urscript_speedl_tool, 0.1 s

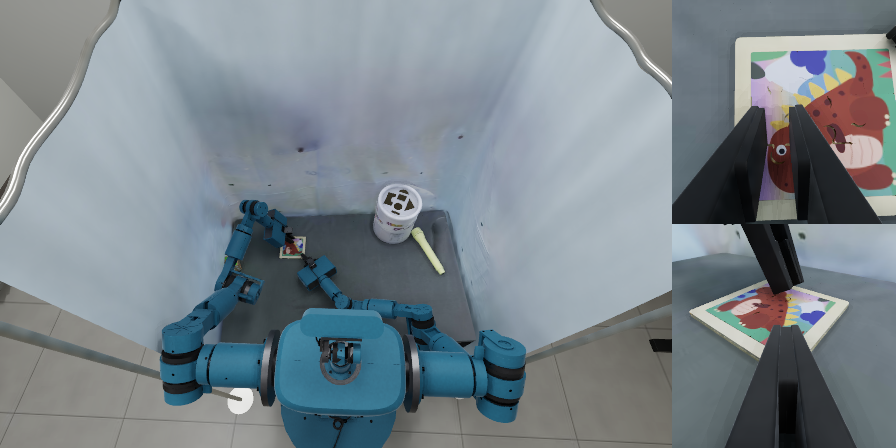R -141 1362 642, -56 28 78, 81 -1 59, 0. L -202 1357 726, 47 88 0, -2 0 -100, 12. Camera 1382, 0 86 51, 100 0 0

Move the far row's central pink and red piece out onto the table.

speedl(in_tool([0.000, 0.000, 0.000, 0.00, 0.00, 0.00]), a=5) # right
rq_move(255) # right
speedl(in_tool([-0.005, -0.003, 0.006, -0.02, 0.03, -0.03]), a=5) # left
rq_move(217) # left
